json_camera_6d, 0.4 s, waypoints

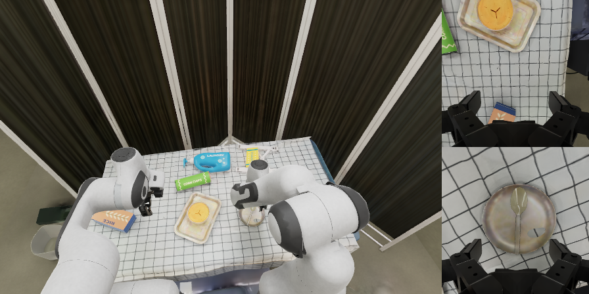R 153 301 1138, 0 71 71, 94 24 -24, 85. L -282 227 918, 1 63 78, 5 77 -63, 85. Camera 1158, -3 -65 -76
{"right": {"position": [0.153, 0.301, 1.138], "rotation": [0.342, -0.663, 0.666, 0.940, 0.243, -0.240], "gripper": 0.085}, "left": {"position": [-0.282, 0.227, 0.918], "rotation": [0.998, -0.049, 0.026, 0.054, 0.774, -0.631], "gripper": 0.085}}

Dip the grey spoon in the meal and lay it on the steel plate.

{"right": {"position": [0.150, 0.303, 1.126], "rotation": [0.356, -0.644, 0.677, 0.934, 0.254, -0.250], "gripper": 0.085}, "left": {"position": [-0.282, 0.228, 0.918], "rotation": [0.998, -0.049, 0.026, 0.054, 0.774, -0.631], "gripper": 0.085}}
